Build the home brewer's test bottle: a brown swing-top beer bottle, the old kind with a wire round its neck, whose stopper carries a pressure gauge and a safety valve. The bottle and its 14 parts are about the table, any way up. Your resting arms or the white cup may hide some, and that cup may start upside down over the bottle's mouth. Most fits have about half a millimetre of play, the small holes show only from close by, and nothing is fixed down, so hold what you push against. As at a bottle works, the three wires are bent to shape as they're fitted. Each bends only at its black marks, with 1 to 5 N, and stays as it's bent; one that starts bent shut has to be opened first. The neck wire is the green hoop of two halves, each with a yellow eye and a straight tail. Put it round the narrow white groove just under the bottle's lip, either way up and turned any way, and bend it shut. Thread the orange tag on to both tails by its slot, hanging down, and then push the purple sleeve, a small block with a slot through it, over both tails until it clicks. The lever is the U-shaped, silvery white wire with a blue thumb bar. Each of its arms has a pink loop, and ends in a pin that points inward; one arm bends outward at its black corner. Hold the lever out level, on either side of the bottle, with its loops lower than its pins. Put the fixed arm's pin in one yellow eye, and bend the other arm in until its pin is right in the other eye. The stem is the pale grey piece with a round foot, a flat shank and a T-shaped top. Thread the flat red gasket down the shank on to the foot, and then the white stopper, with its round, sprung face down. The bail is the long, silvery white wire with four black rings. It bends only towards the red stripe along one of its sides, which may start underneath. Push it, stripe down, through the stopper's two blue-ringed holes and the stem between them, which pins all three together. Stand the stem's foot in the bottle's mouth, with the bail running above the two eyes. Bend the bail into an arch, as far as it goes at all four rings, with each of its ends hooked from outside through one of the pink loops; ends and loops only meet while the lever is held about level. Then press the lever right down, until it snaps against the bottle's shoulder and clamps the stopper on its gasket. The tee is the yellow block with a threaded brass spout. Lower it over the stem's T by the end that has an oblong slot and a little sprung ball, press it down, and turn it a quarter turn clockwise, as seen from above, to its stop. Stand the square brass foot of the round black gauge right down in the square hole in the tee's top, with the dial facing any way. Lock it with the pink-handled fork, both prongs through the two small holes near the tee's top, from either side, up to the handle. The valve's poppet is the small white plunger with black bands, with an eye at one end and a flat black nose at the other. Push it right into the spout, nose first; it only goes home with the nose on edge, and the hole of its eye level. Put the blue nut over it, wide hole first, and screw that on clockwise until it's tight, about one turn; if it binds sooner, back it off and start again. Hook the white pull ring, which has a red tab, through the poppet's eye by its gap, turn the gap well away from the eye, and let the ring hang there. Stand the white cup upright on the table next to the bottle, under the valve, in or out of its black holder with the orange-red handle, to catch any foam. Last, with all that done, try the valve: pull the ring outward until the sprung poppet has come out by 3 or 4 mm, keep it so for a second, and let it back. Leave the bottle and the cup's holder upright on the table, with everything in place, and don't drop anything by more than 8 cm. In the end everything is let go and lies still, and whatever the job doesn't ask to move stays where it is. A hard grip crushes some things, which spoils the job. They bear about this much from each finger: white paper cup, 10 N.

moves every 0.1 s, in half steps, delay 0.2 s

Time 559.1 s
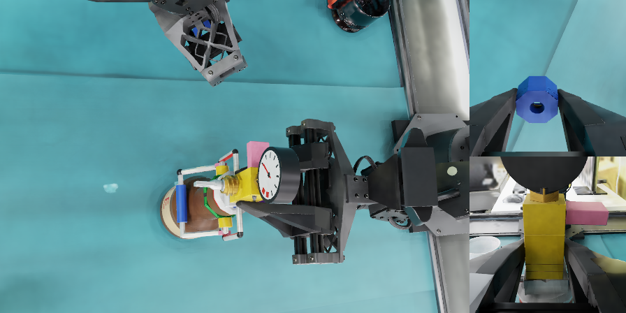C565 R550624275401490497497501600025 L550643323554582521553486417029

L492474429449446452490
L486478428447450454490
L481478430442454456490
L479478429440456455490
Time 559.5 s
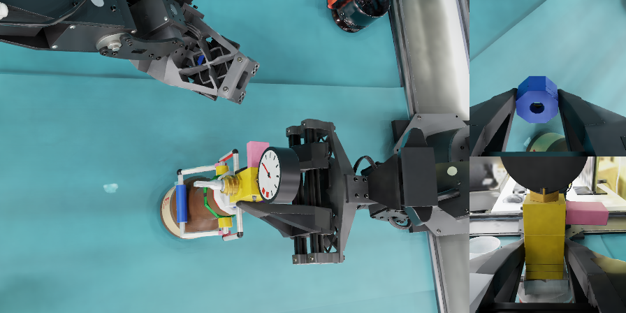C565 R550624275401490497497501600025 L549636311569569521569445454029

L473484431436460457490
L471486433434464459490
L465486436430466460490
L460490439426468460490
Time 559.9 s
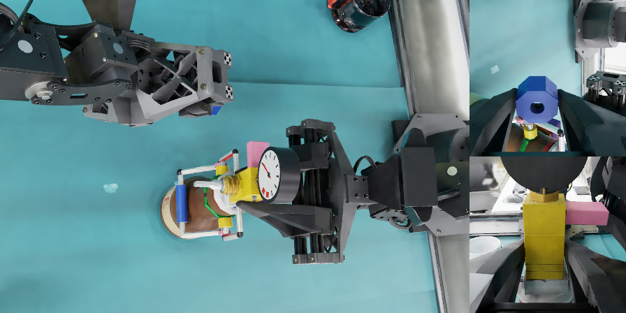C565 R550624275401490497497501600025 L545631298582554518555417502029

L455490437420474459490
L449492432416480459490
L443492428410486458490
L439496427404488459490
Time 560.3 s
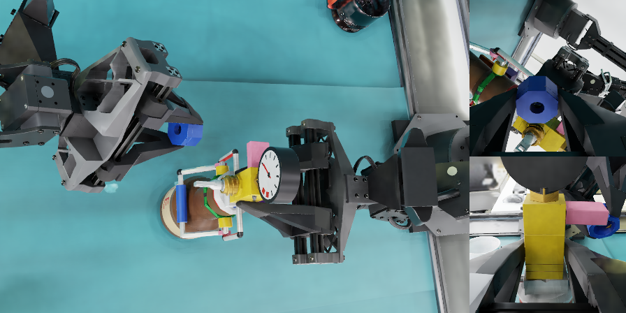C565 R550624275401490497497501600025 L537626288591538514524421557029

L454500443417494469490
L468504456434498479490
L501514476461500490490
L526516485480502496490
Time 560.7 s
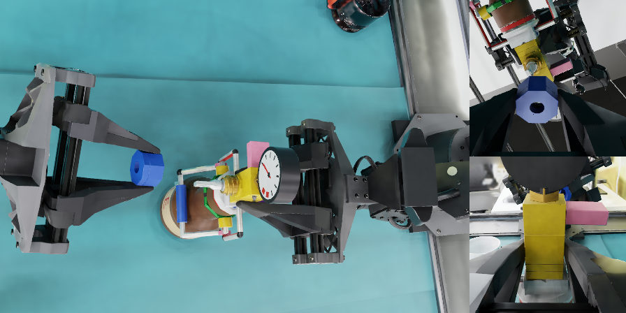C565 R550624275401490497497501600025 L528622277598519505502462593029

L543522493492502501490
L553518496
L547514497
L537516496
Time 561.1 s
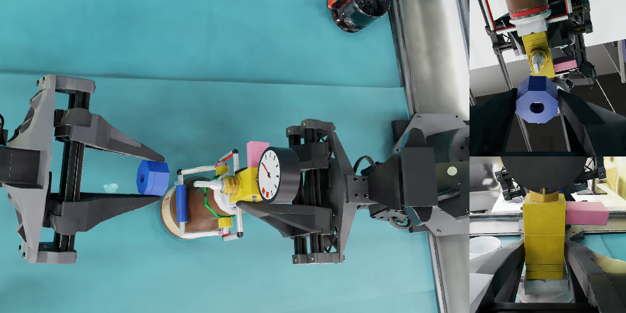C565 R550624275401490497497501600025 L531622275599514503500476597029

L523516496
L513516495
L509516495
L509514495
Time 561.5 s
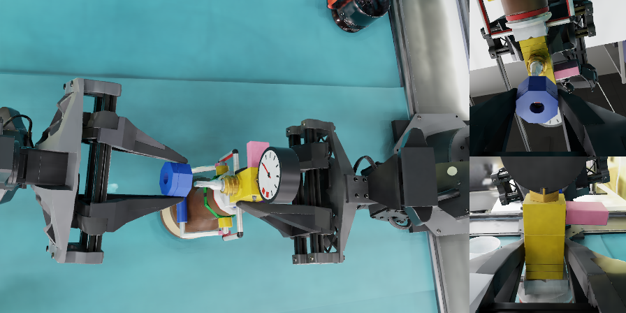C565 R550624275401490497497501600025 L536622275599514503500476597029

L508514497
L509514495
L506512497
L504506496
hold
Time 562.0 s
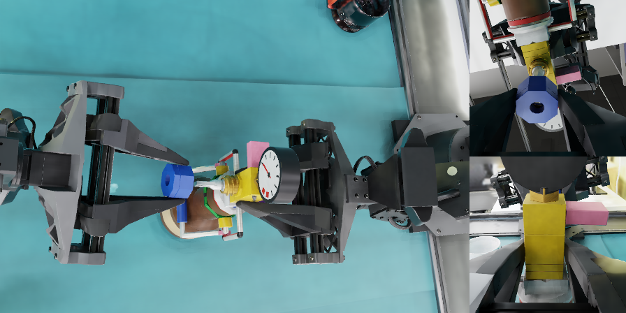C565 R550624275401490497497501600025 L536623275599515503501476597029

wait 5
L502500500
hold
L502500500
L502500500
L504500500
L504500500500500502490
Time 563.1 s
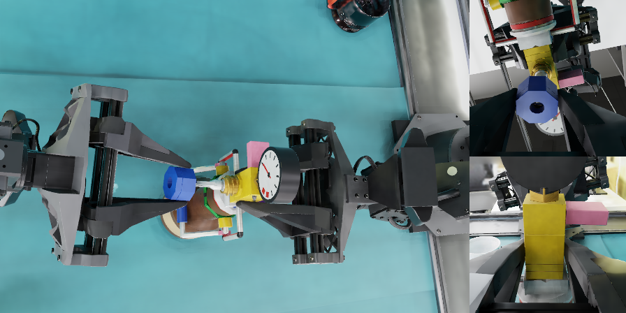C565 R550624275401490497497501600025 L537623275599515503501475597029

L504500500
hold
L502502500
L504502500
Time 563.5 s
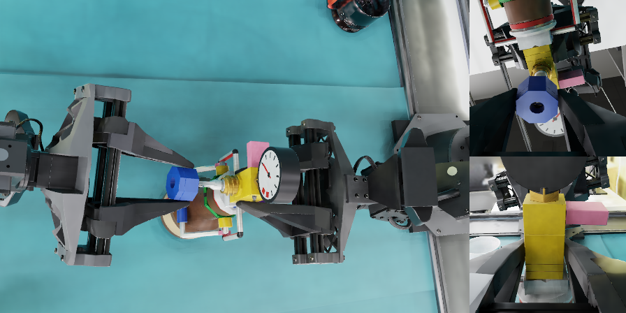C565 R550624275401490497497501600025 L538623275599516502501475597029

L504502500
hold
L502502500
L504500500
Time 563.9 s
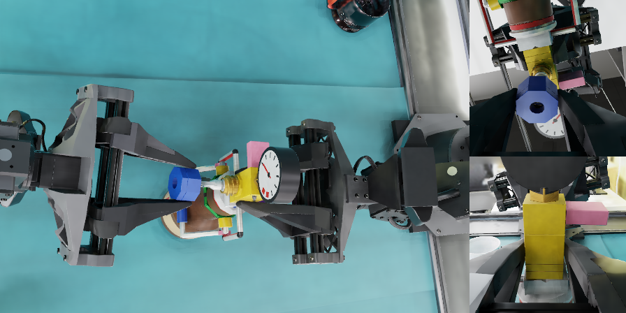C565 R550624275401490497497501600025 L538623275599516502502475597029

L504502500
L504502500
L504502500500498502490
hold
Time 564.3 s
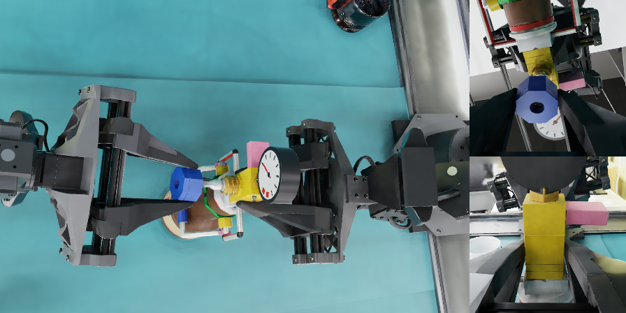C565 R550624275401490497497501600025 L539624275599516502502475597029

L502500500
L502500500
L504502500
L504500500
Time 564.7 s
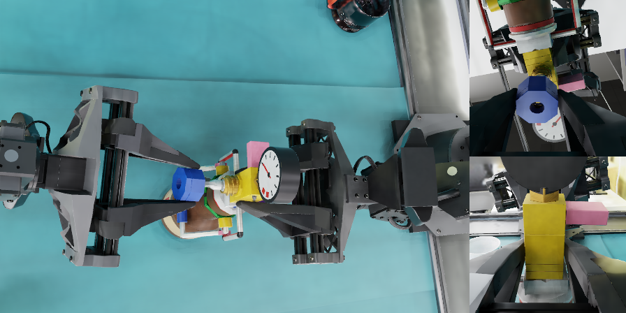C565 R550624275401490497497501600025 L539624275599517503501476597029

hold
L504500500
hold
L504500500
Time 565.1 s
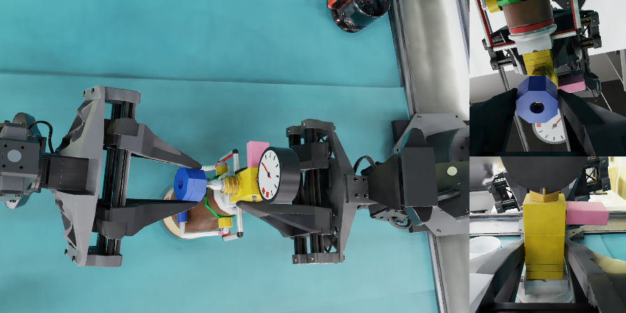C565 R550624275401490497497501600025 L540624275599517503501476597029

L504502500
hold
L504498500
L504498500
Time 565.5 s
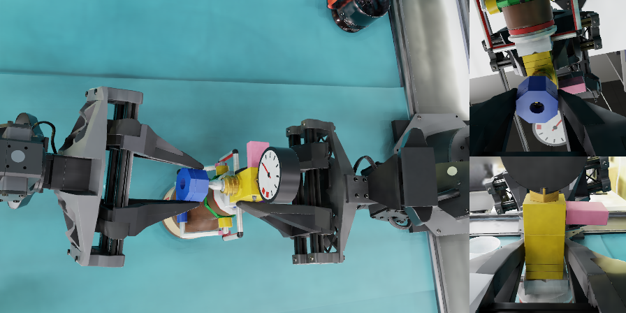C565 R550624275401490497497501600025 L540624275598517503501476597029

L504498500
L504500500
L504500500500500502490
hold
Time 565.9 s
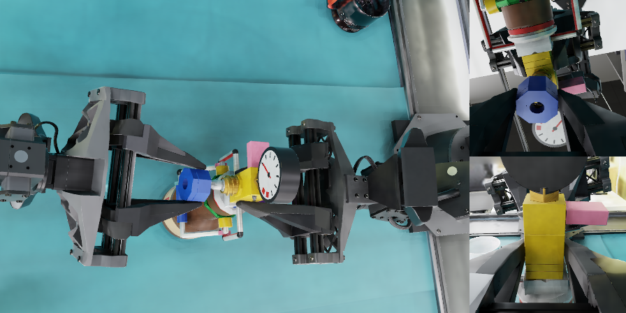C565 R550624275401490497497501600025 L541624275598517503501476597029

hold
hold
hold
hold
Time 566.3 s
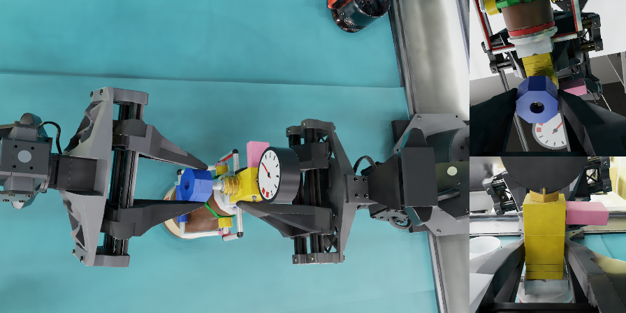C565 R550624275401490497497501600025 L541624275598518503501476597029

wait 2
L500500502
hold
L502498502
L502498504
hold
L500500504
L500500504
L500500504
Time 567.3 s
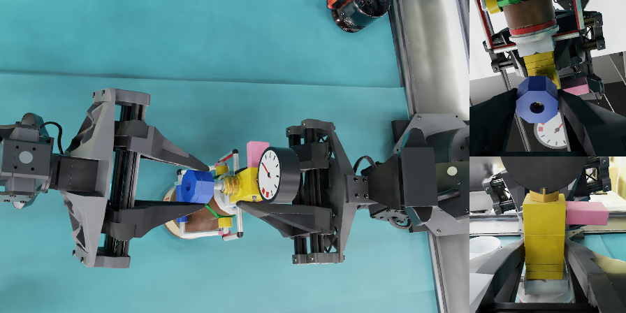C565 R550624275401490497497501600025 L542624274598518502502476597029

L500500504
L500500504
hold
hold
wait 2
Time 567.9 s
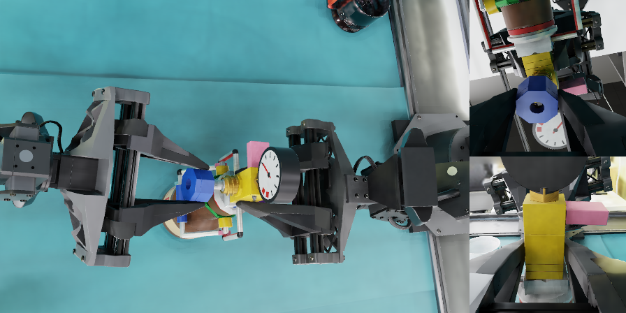C565 R550624275401490497497501600025 L542624275598518503502476597029

L500500502
hold
L502500502
hold
L504500500
L504502498
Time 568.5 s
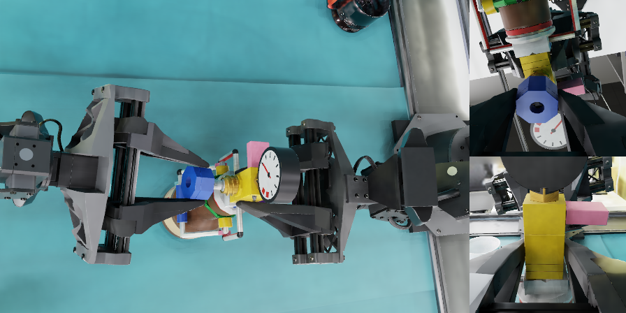C565 R550624275401490497497501600025 L542624275598518503501476597029

hold
hold
hold
L502502498
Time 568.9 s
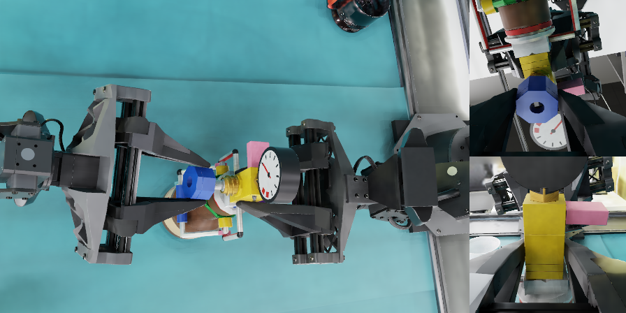C565 R550624275401490497497501600025 L542624275598518503501476597029

hold
L500504498
hold
L500502500
L500504498
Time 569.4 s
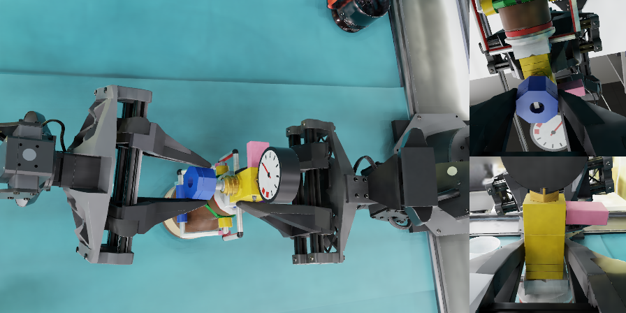C565 R550624275401490497497501600025 L542624275598518503501476597029

L500502498500500498490
L502502500500500496490
L502500500501500494490
hold
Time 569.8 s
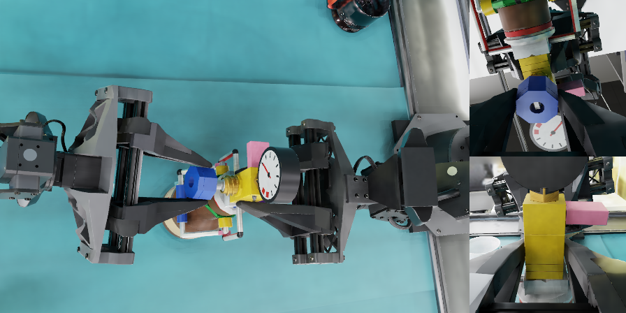C565 R550624275401490497497501600025 L542624276599517503501476597029

L500504500500500496490
L498504498
L500504500500500496490
L500504498500500496490
